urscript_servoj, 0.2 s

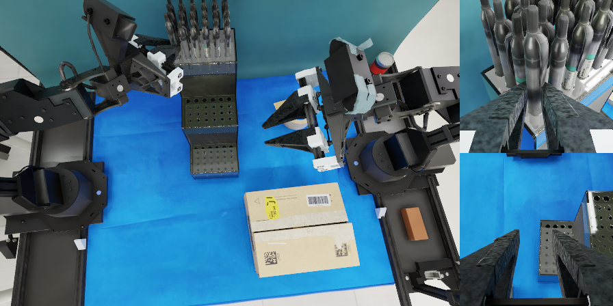R joints 4 -26 14 -7 40 7, -3 -66 392, 1 87 -49, 100 -1 0, 26. L joints 13 -20 22 58 38 -66, 200 89 376, 69 -63 -35, -67 -74 1, 8. Camera -146 18 779, 29 -3 -96, -11 -99 0
servoj([0.0627, -0.4561, 0.2472, -0.1248, 0.7008, 0.1174]) # right
rq_move(138) # right
servoj([0.2245, -0.3465, 0.3764, 1.0192, 0.6654, -1.1505]) # left
rq_move(218) # left

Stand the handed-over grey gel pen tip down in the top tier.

rq_move(131) # right
servoj([0.2191, -0.3496, 0.4013, 1.0516, 0.6509, -1.1823]) # left
rq_move(255) # left
